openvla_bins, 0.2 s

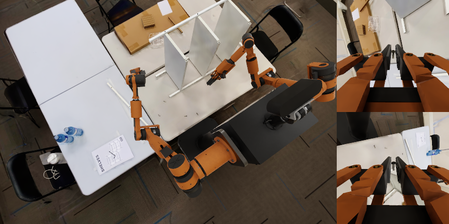R 280 -198 1128, -49 54 69, -83 -3 -56, 10. L -196 -287 1195, 6 -35 93, 26 91 33, 10. Camera 1400, 0 -25 -97

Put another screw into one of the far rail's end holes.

138 98 99 109 119 155 16 122 96 102 148 135 106 16
